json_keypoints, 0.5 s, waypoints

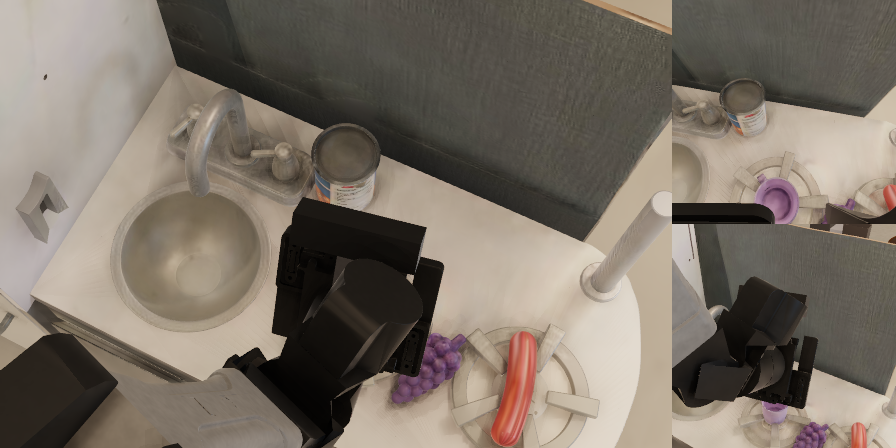R 294 -40 114, 77 13 -62, 20 -98 5, 74. Camera 76 -126 883, 33 17 -93, 46 -89 0
{"arm": {"points": [201.1, -55.3, 188.7, 284.5, 5.6, 111.7, 302.9, -86.0, 115.9]}}

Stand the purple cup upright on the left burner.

{"arm": {"points": [163.2, -52.0, 230.4, 235.4, 15.2, 147.6, 259.1, -75.1, 147.7]}}
